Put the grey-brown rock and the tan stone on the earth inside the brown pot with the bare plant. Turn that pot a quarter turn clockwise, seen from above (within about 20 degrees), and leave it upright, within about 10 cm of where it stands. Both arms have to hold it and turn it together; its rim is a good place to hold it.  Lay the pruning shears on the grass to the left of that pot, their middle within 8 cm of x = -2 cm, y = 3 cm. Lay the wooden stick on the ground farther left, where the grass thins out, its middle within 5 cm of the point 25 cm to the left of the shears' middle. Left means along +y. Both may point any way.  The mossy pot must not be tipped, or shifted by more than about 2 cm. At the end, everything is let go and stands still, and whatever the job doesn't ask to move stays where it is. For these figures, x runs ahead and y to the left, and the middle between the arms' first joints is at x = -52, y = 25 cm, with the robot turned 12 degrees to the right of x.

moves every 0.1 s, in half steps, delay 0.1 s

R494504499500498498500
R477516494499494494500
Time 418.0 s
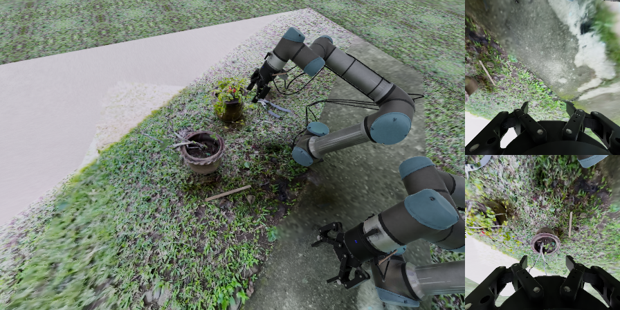C551 R527671474449586492519503402087 L566672294452587489522500402088

R450538483498488487500
R417566465497482481500
R387598440499474473500
R360638407502466468500
R345678365505460462500
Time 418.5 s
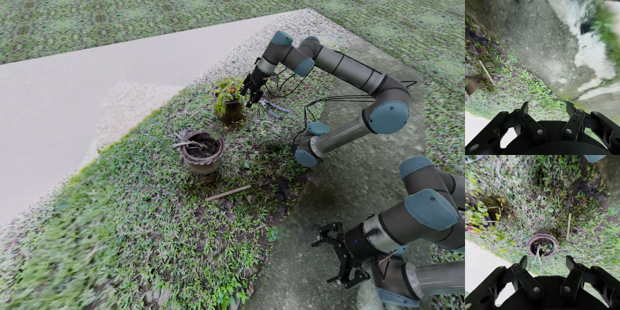C551 R518678471457589488526500404087 L566672294452587489522500402088

R378648383505468470500
R380678347510466467500
R393710311514462468500
R420672342511470473500
R432708306515466472500
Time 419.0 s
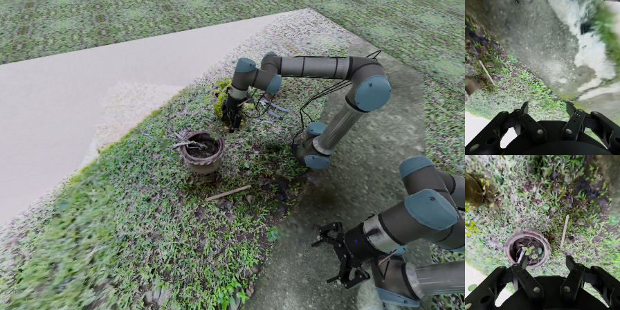C551 R499704451476596485543497410087 L566672294452587489522500402088

R459656353512474480500
R472690321516470478500
R490716297520466477500
R498678333517472483500
R517694320519470483500
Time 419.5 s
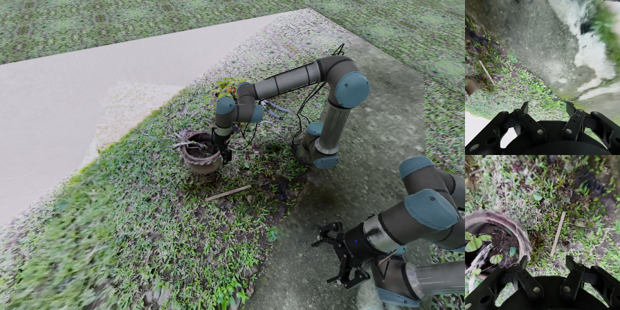C551 R492732425491599489557497418087 L566672294452587489522500402088

R532690327519472485500
R531648367514478490500
R535636380514480490500
R532604410511486494500
R523572439507490495500
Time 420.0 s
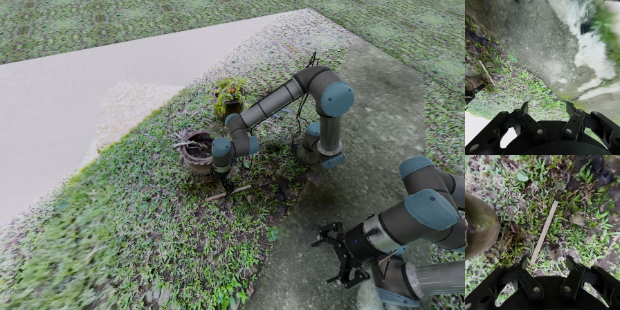C551 R495757402499600497567499426087 L566672294452587489522500402088

R515544462504494499500
R508524479
R502512488
R501506494
R500504498
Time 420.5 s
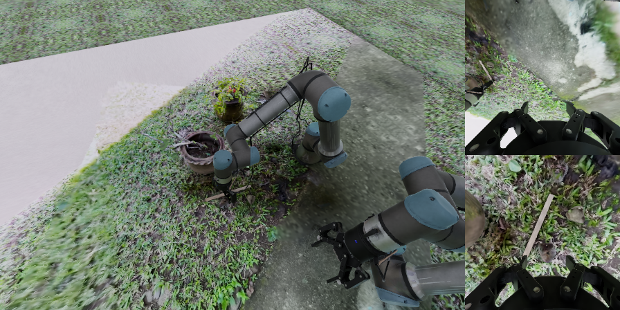C551 R498764396500600500570500428087 L566672294452587489522500402088

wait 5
R500526500
R502576498
R504600499
R504588499
R504564499
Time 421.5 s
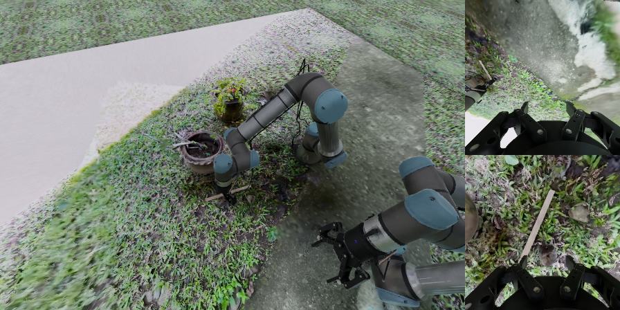C551 R498771395500600500570500428087 L566672294452587489522500402088

R502536498
R502518498
R500508498
hold
hold
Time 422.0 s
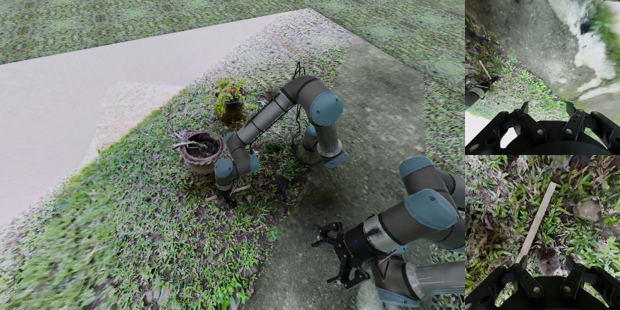C551 R498777395500600500570500428087 L566672294452587489522500402088

hold
hold
hold
R500498500500500500460
R500498500500500500460
R500498500500500500460
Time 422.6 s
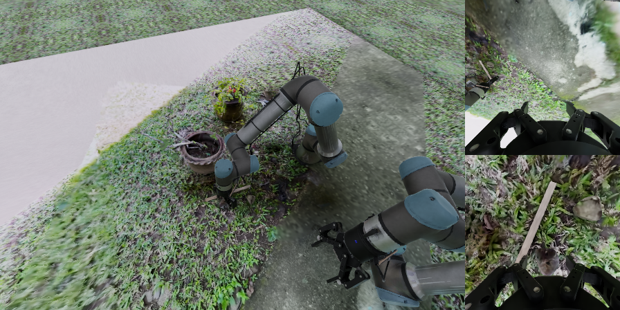C551 R498778395500600500570500428087 L566672294452587489522500402088

hold
R500498500500500500460
R500498500500500500460
R498498500500500500460
R500498500500500500460
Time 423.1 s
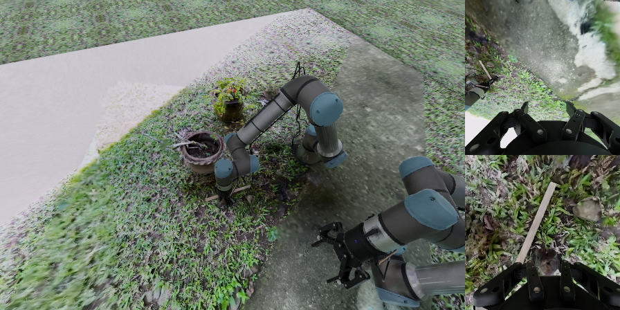C551 R498777395500600500570500428047 L566672294452587489522500402088

R500500500500500500460
R498500500500500500460
R498500500500500500460
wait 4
R502490500
R502478500
R502466500
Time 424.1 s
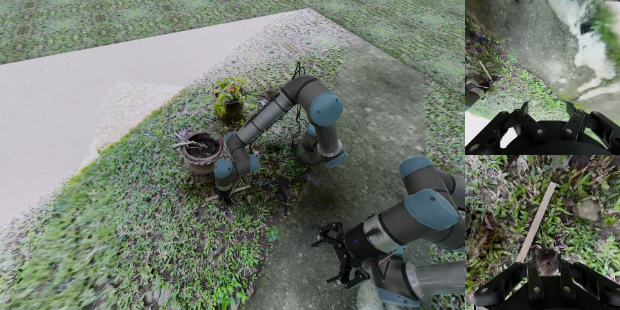C551 R498777395500600500570500428046 L566672294452587489522500402088

R500456500
R500460500
R500458500
R500458500
R500454500
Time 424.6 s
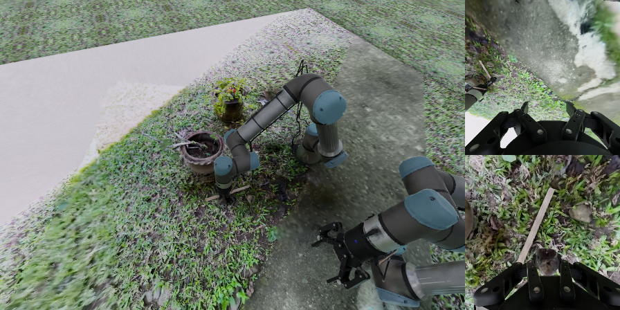C551 R498772395500600500570500428046 L566672294452587489522500402088

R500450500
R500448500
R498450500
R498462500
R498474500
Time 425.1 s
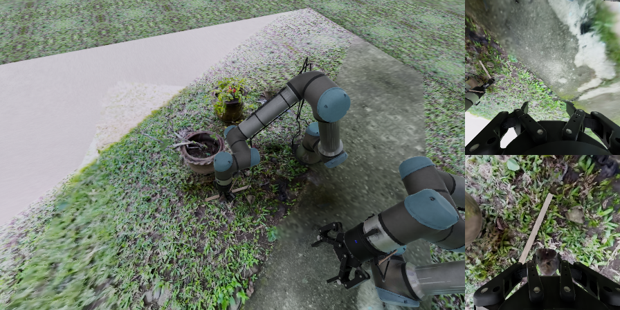C551 R498765395500600500570500428043 L566672294452587489522500402087

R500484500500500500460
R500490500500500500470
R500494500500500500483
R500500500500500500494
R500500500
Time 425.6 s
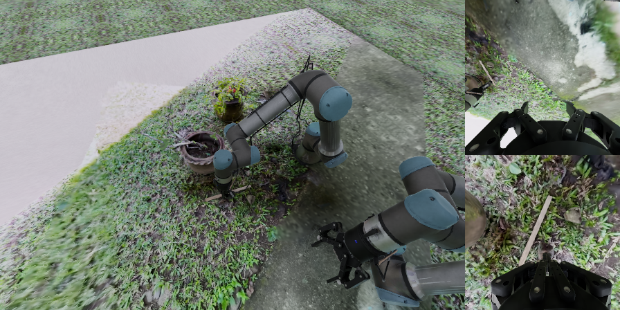C551 R498762395500600500570500428002 L566672294452587489522500402087

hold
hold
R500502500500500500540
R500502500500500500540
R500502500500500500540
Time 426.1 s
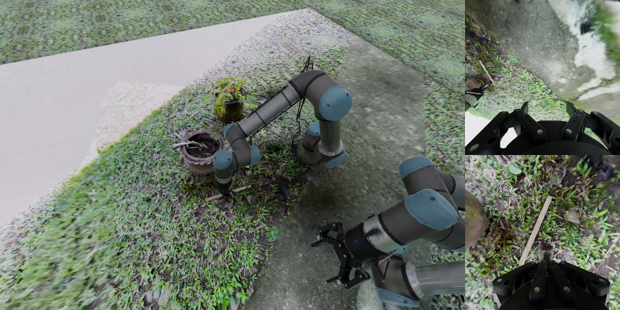C551 R498762395500600500570500428000 L566672294452587489522500402087

R500502500500500500540
R500502500500500500540
R502502500500500500540
R502502500500500500537
R502502500500500500532
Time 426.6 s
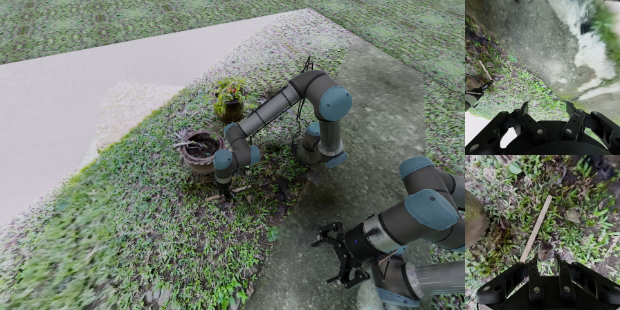C551 R498762395500600500570500428041 L566672294452587489522500402087

R502502500500500500529
R500500500500500500520
R500500500500500500507
hold
hold
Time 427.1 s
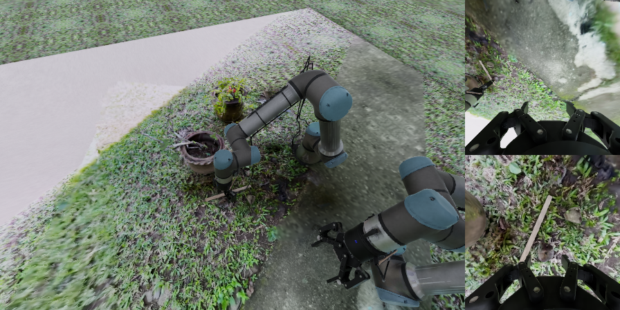C551 R498762395500600500570500428072 L566672294452587489522500402087

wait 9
R496534497494508497500
R497594493485524491500
R497626493480532488500
R501612496484528489500
R502580498487520492500
R502546500492512497500
R502524500496506497500
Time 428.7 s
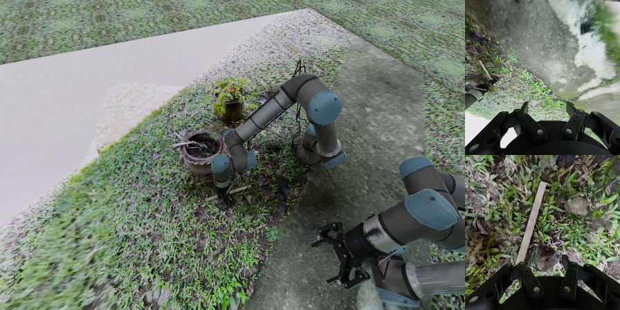C551 R498776394504600492560491421072 L566672294452587489522500402087

R502512502
R502508502
R502504502
hold
hold
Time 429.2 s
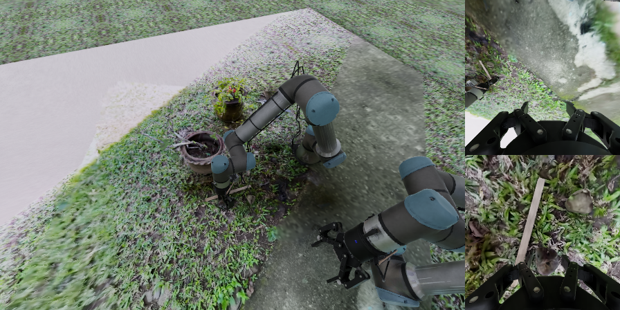C551 R498778394505599491559490420072 L566672294452587489522500402087

hold
hold
R500498500500500500460
R500498500500500500460
R500498500500500502460
hold
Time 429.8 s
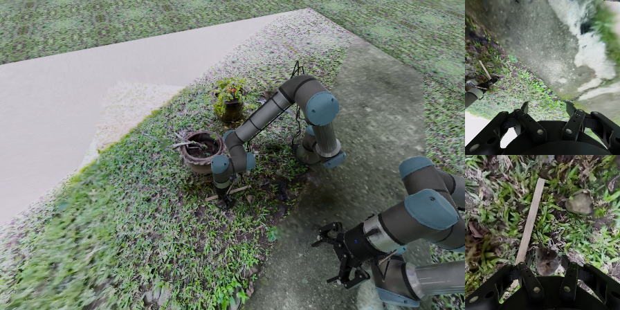C551 R498778394505599491559490420069 L566672294452587489522500402087

R498498500500500502460
R498498498500500500460
R500500498500500500460
R500500498500500500460
R500500498500500500460
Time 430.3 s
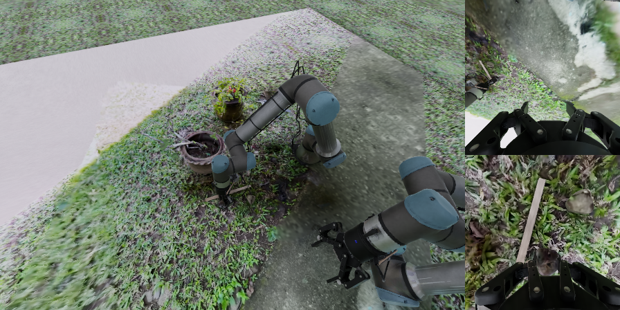C551 R498778394504599491559490420043 L566672294452587489522500402087

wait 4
R498488500
R500476500
R500466500
R500456500
R500462502
R500460502
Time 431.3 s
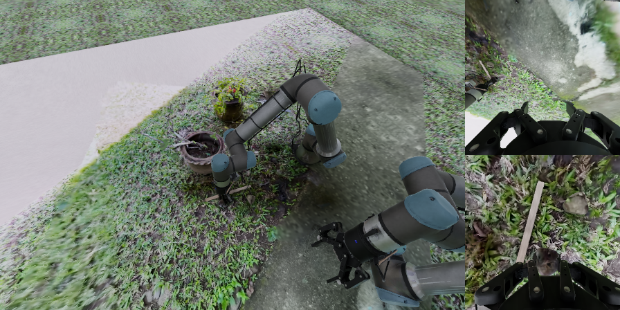C551 R498775394504599491559490420043 L566672294452587489522500402087

R500458502
R500454502
R500452502
R500450500
R500450500
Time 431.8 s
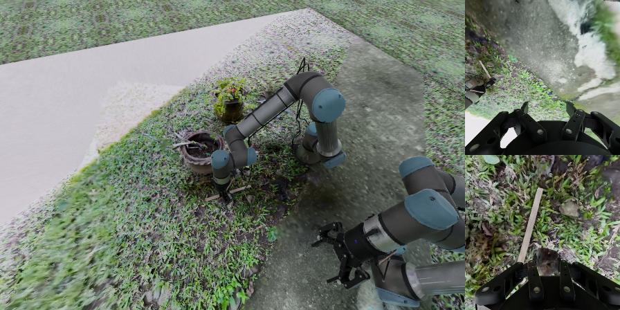C551 R498769394504599491559490420043 L566672294452587489522500402087

R500462500
R500474502
R500484502
R500492502
R498496502
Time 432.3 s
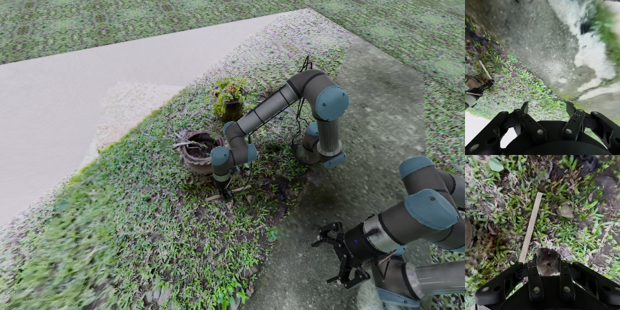C551 R498764394504599491559490420043 L566672294452587489522500402087

R498496502
R498498500
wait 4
R497498504
R490492508500494500490
R479480519500488502490
R466466533502478502490
R451450546501470504490
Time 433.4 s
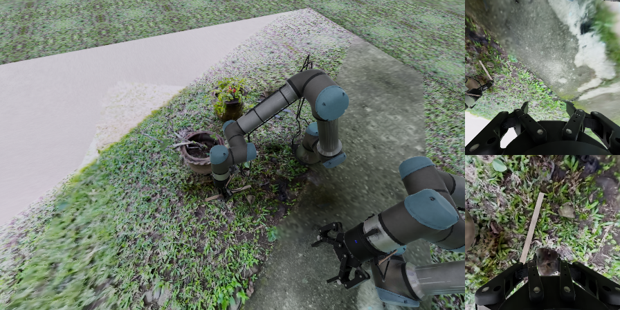C551 R497762395504599491560490421043 L566672294452587489522500402087

R439436560501462506490
R430422575503454507490
R424410588503448507490
R419398602503442507490
R420390612503438507490
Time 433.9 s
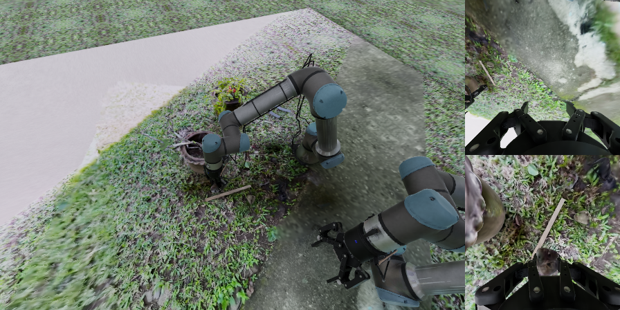C551 R488752404503600493575493435043 L566672294452587489522500402087

R422382620505436507490
R427376627505434507490
R432372632505432507490
R442372634505432505490
R450374633505434505490
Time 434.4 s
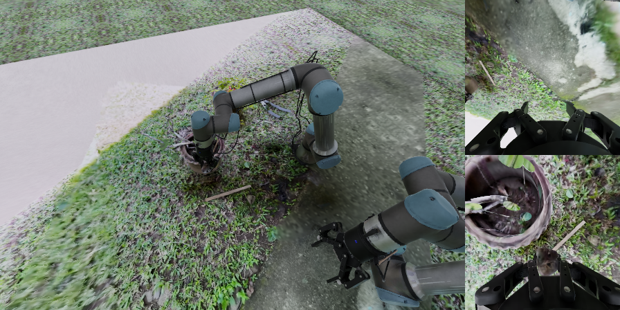C551 R476735422501600495593497463043 L566672294452587489522500402087

R459378631506436503490
R468384624506440503490
R476392616506444503490
R484404603504450503490
R491416588504458501490
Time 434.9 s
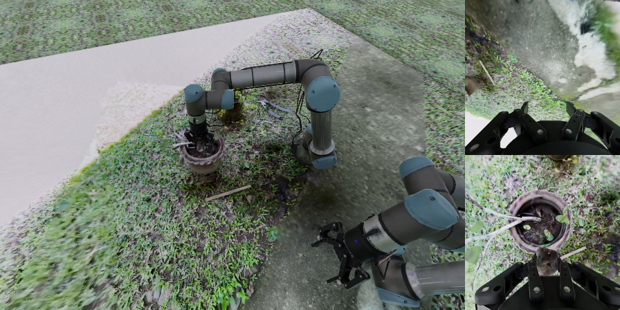C551 R470717441500600498600500495043 L566672294452587489522500402087

R494432572504466501490
R497452552502476500490
R498468532502484500490
R499482518500490500490
R501492508
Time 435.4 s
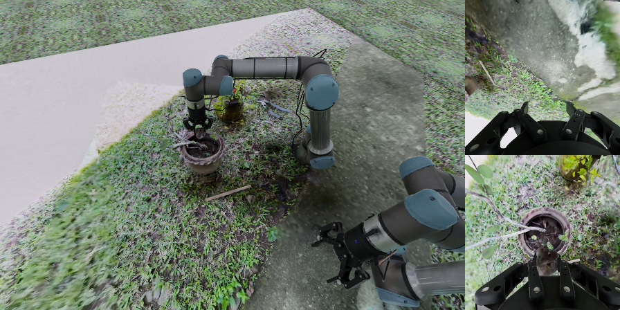C551 R469707452500600500599500512043 L566672294452587489522500402087

R501496504
hold
hold
hold
hold
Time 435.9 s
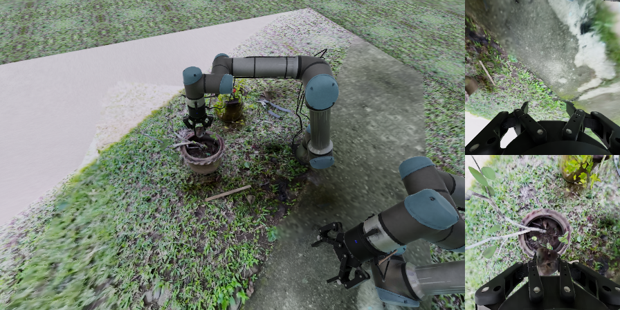C551 R469706452500600500599500514043 L566672294452587489522500402087

hold
R496520499
R488572500
R480642499
R482710499
R492752497
R498706498
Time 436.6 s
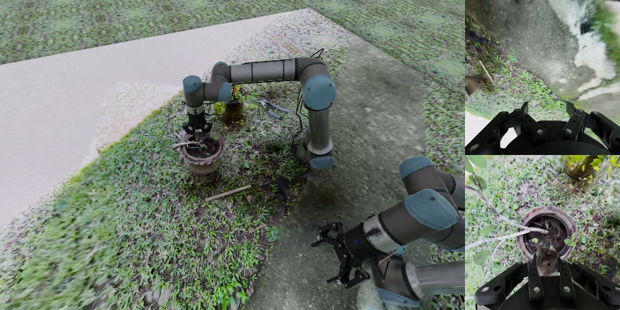C551 R467720453500600500599500514043 L566672294452587489522500402087

R511696496
R517652497
R515610496
R513570498
R509540497
